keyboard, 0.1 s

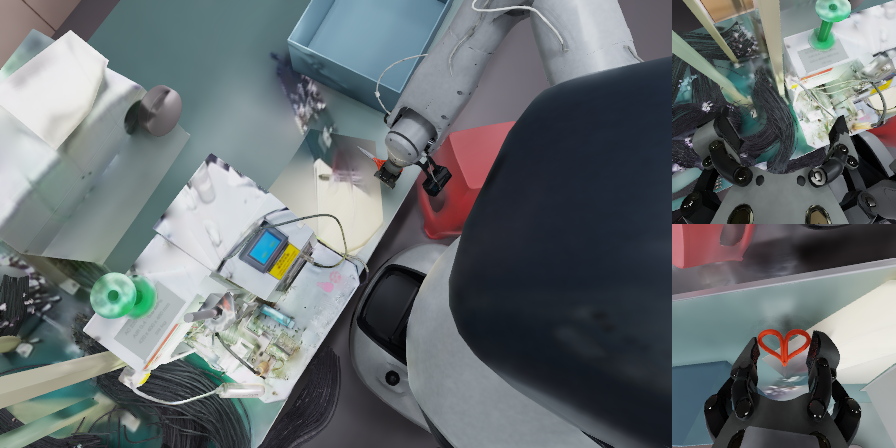R 146 942 308, -1 100 0, -62 0 -79, 68. L -303 602 -255, -50 57 65, 80 1 60, 121. Camera 975, 0 98 18, 100 0 0

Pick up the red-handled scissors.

R> d9 f1 s4 q2 x5
